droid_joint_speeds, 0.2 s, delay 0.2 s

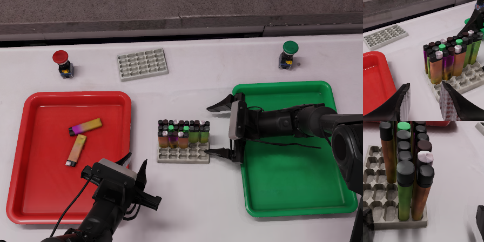R joints 3 125 -59 -93 -56 26, 373 -90 27, 19 83 -52, 98 -15 12, 100. L joints -55 91 -20 -39 -48 20, 275 77 109, 84 -36 -41, -43 -90 -9, 30. Camera -2 0 871, 43 -2 -90, -6 -100 0

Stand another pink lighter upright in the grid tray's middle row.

[0.00, -0.01, 0.00, -0.01, 0.00, 0.01, 0.00, 0.61, -0.18, 0.21, 0.76, 0.17, -0.42, 0.71]
